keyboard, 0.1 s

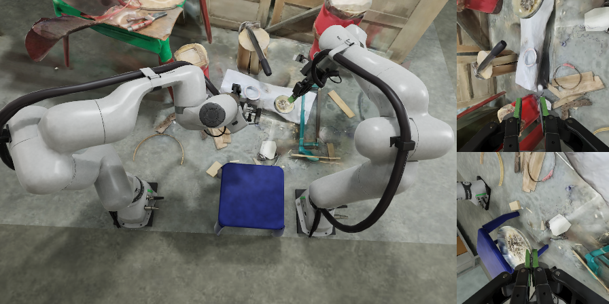R 287 975 604, -56 73 -39, 61 69 39, 5. L 53 889 544, 25 76 60, -15 64 -75, 30. Camera 1274, 2 94 35, 100 -2 0

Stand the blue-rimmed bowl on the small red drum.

R> a14 r2 w4 x5 L> d10 f6 s2 i1 e1 j1 x5
